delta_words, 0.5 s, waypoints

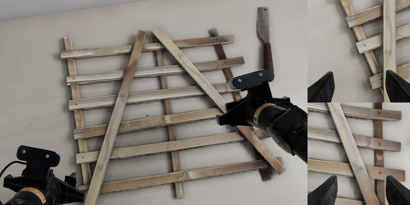R 208 744 271, -14 85 51, 96 0 27, 57. L -208 736 102, 9 88 47, 98 0 -19, 60. Camera 873, 0 94 35, 100 0 0

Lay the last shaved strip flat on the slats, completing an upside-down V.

R right 9 up 10 away 1 tipaway 3 ccw 2 tipleft 1 open 1 L up 5 away 2 tipaway 1 open 1
